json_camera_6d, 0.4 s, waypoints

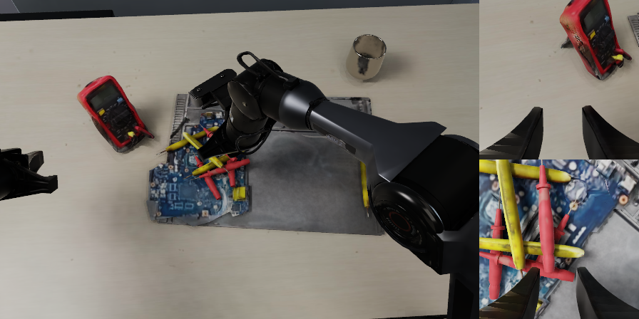R -4 -26 736, -12 29 95, 84 -48 26, 28. L -327 -3 621, 11 -33 94, 99 13 -7, 29. Camera 715, 0 -46 -89
{"right": {"position": [-0.004, -0.026, 0.736], "rotation": [-0.532, -0.825, 0.189, 0.838, -0.482, 0.255], "gripper": 0.028}, "left": {"position": [-0.327, -0.003, 0.621], "rotation": [0.098, -0.935, -0.340, 0.989, 0.129, -0.070], "gripper": 0.029}}

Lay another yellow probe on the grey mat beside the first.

{"right": {"position": [-0.072, -0.043, 0.750], "rotation": [-0.668, -0.732, 0.130, 0.728, -0.608, 0.317], "gripper": 0.028}, "left": {"position": [-0.327, -0.003, 0.621], "rotation": [0.097, -0.935, -0.340, 0.989, 0.128, -0.070], "gripper": 0.029}}
